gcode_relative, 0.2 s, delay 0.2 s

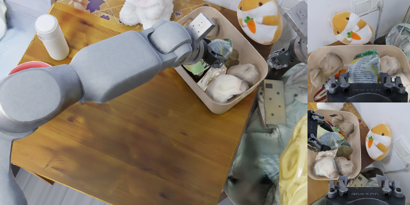R 620 -301 293, 42 4 -91, 59 -77 24, 64. L 678 -166 172, 40 -48 -78, -77 -63 0, 65. Camera 148 -17 1156, 35 2 -94, 5 -100 0

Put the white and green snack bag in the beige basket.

T1 G91 G1 X0.0 Y0.0 Z0.0 A0.0 B0.0 C0.0 S64.4
T2 G91 G1 X-0.7 Y-0.2 Z-1.6 A0.1 B-0.1 C-0.1 S24.7
